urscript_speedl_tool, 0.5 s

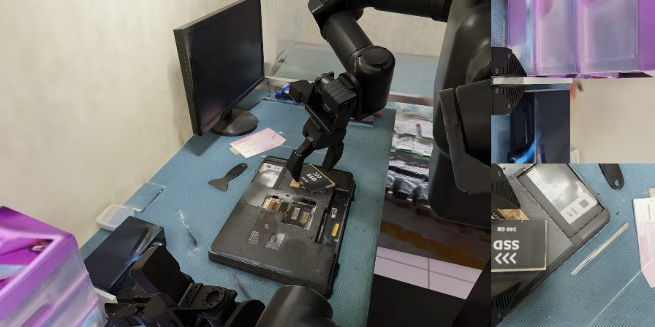R 164 560 748, -10 98 18, 89 1 46, 90. L -218 554 368, -80 50 34, 39 0 92, 9. Camera 604, 0 58 82, 100 0 0

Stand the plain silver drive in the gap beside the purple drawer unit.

speedl(in_tool([0.000, 0.000, 0.005, 0.00, 0.00, 0.00]), a=5) # right
rq_move(41) # right
speedl(in_tool([0.002, 0.001, 0.003, -0.02, 0.00, 0.01]), a=5) # left
rq_move(205) # left
